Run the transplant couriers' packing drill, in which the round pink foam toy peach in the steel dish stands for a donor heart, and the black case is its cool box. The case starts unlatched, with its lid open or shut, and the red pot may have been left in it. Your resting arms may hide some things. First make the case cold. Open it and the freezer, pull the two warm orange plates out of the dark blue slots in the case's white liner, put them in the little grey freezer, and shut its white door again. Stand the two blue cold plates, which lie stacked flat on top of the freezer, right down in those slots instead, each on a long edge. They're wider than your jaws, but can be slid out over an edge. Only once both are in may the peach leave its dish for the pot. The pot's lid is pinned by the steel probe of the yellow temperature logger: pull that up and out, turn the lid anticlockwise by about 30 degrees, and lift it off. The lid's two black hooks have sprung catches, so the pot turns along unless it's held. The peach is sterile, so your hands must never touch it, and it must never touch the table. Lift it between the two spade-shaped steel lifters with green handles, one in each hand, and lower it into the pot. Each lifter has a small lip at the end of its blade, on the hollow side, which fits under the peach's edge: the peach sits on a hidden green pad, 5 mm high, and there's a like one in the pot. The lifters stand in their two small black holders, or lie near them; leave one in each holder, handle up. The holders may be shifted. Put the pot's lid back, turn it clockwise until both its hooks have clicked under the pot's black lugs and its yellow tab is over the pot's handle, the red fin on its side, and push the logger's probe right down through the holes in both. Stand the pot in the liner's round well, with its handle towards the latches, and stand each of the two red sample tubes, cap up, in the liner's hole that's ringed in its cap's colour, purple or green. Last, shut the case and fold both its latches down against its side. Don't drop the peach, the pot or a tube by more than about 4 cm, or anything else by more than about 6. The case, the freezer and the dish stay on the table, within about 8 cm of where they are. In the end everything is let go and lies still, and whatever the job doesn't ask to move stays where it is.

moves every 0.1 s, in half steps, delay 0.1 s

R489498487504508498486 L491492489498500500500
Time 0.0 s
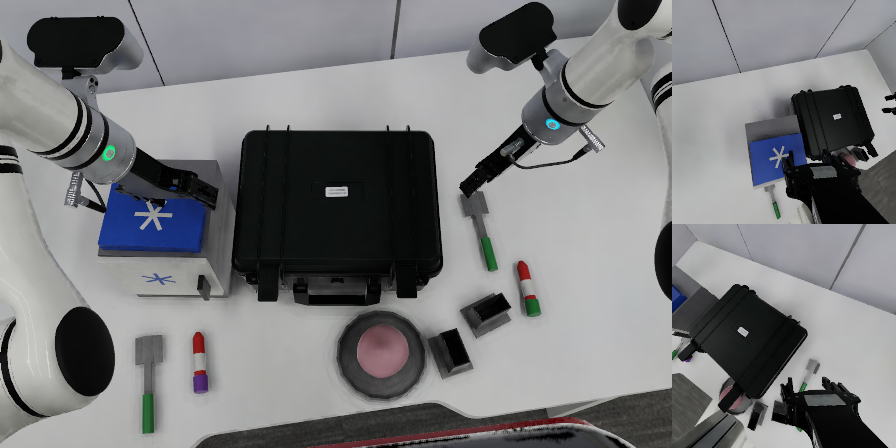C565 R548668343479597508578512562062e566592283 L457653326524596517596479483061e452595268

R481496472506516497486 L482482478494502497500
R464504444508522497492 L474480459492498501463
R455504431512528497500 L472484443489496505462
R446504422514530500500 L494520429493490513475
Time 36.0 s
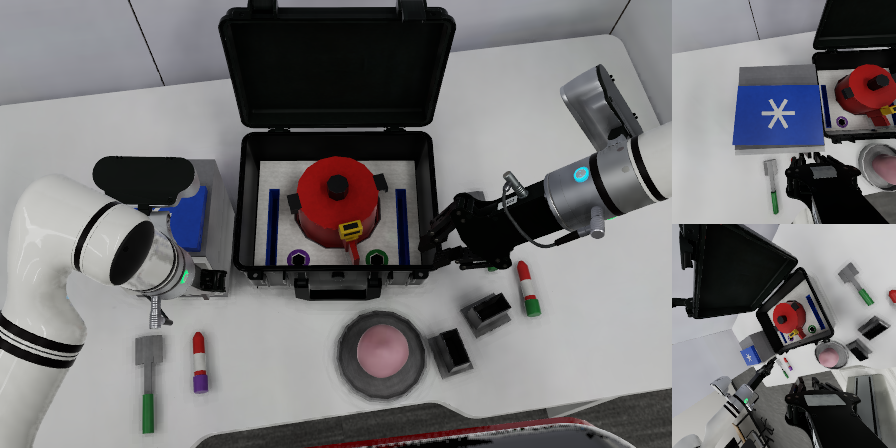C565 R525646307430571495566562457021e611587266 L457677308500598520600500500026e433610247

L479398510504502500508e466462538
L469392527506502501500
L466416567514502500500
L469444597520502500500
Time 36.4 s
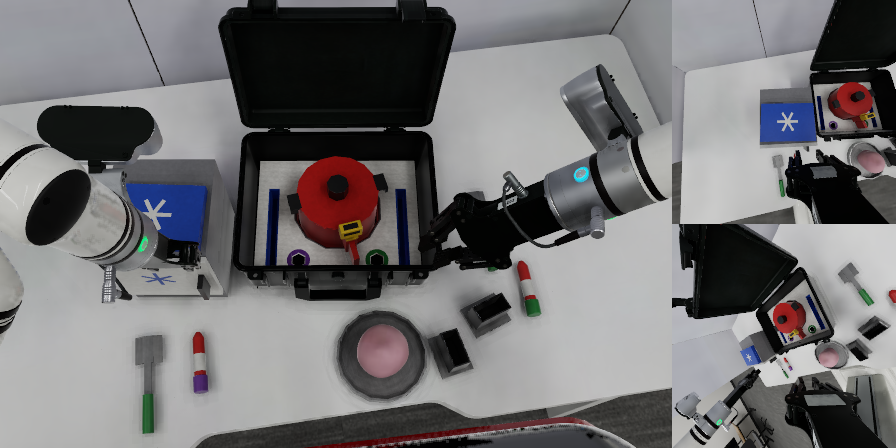C565 R525646307430571495566562457021e611587266 L452658312501597524600500499036e428603254

L472474606520498500500
L476492606520500500500
L480504588516500500500
L484506573512498499500
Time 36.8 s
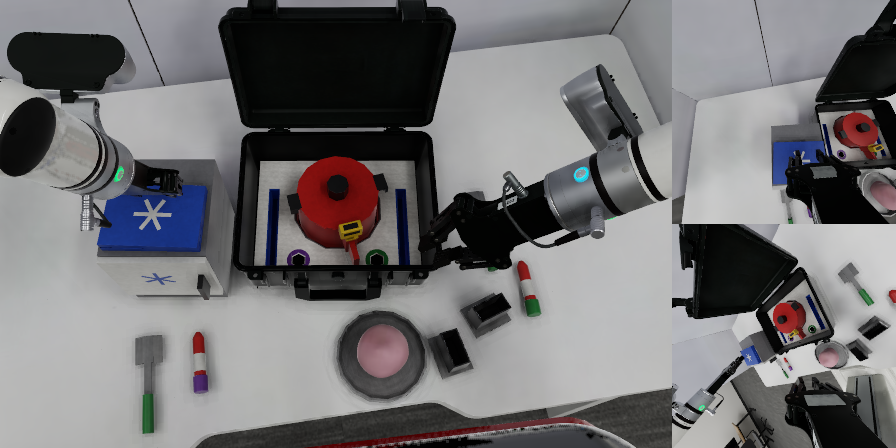C565 R525646307430571495566562457021e611587266 L447653332501593537600500498036e427598259

L491506549508498499500
L494502536508500501500
L498500518
L501500506
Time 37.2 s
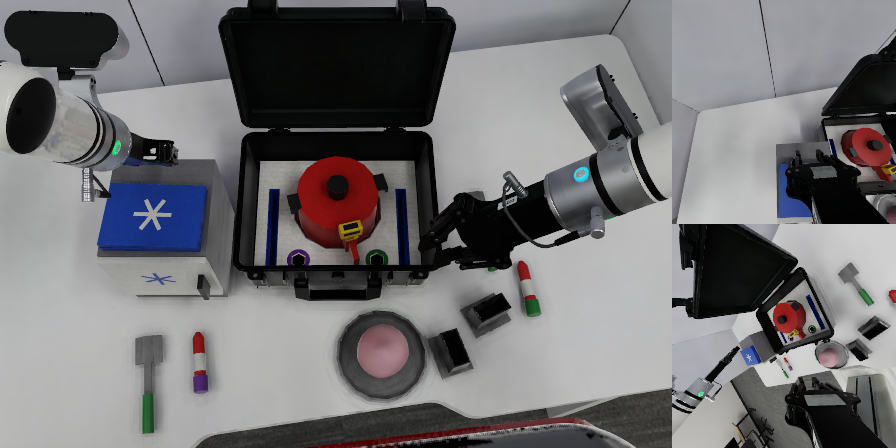C565 R525646307430571495566562457021e611587266 L444655342500591542600500499036e427597260

hold
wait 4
L502510498500498500500
L500522496
L498532496
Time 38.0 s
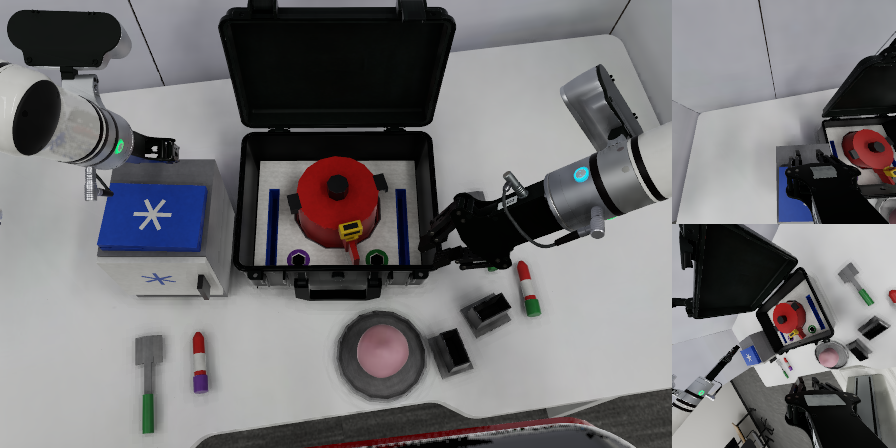C565 R525646307430571495566562457021e611587266 L445656342500590543600501499036e428597260

L496536496
L498530498
L500524496
L500512498
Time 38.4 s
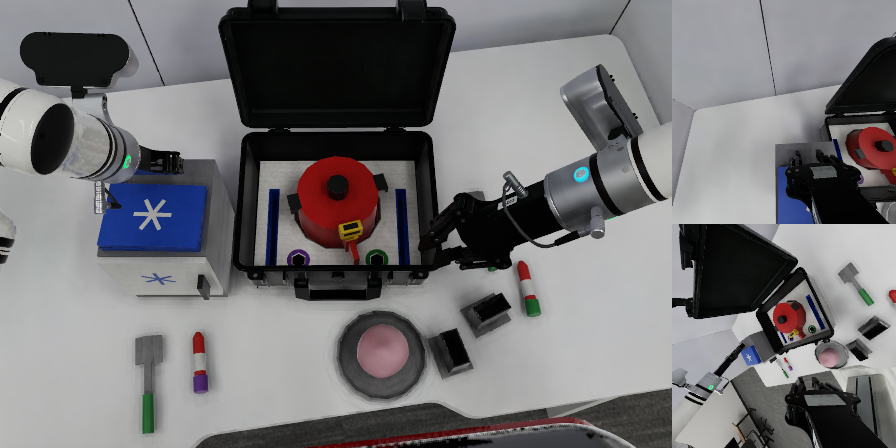C565 R525646307430571495566562457021e611587266 L444662342500590543600500499036e428599258

L500504498
L498502484
L497502470
L497504457
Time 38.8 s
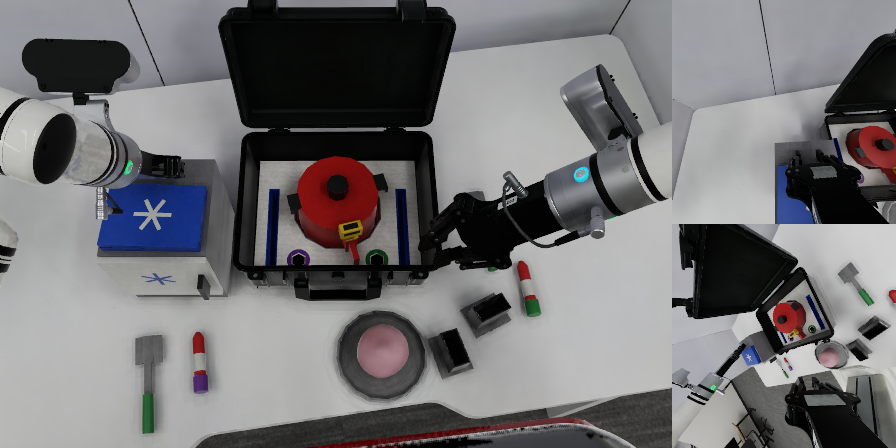C565 R525646307430571495566562457021e611587266 L445662340500590543600500499036e428601257

L499502458
L498504460
L500504466
L500504480
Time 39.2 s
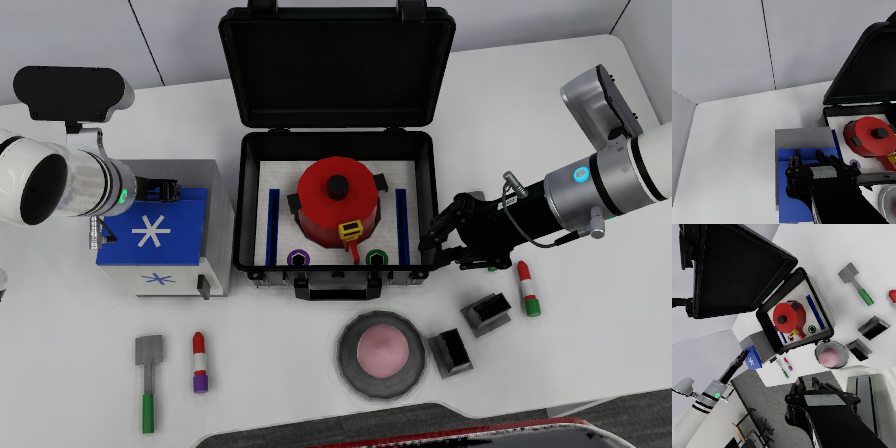C565 R525646307430571495566562457021e611587266 L444662333500590543600500499036e426604251

L499504492
L498502496
hold
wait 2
L500484498500496498486
